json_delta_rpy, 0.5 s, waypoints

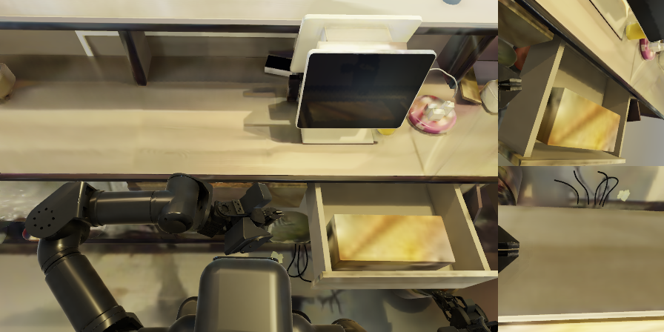R 150 -600 -73, 72 20 -66, 68 0 74, 0. L 334 -100 112, 28 -77 -57, -94 -34 0, 0. Camera -2 2 958, 51 -3 -86, -1 -100 2

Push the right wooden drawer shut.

{"right": {"position": {"x": 30.3, "y": 0.3, "z": 0.9}, "rotation": {"roll": 0.0, "pitch": -0.1, "yaw": 0.0}}, "left": {"rotation": {"roll": 0.0, "pitch": -0.1, "yaw": 0.0}}}
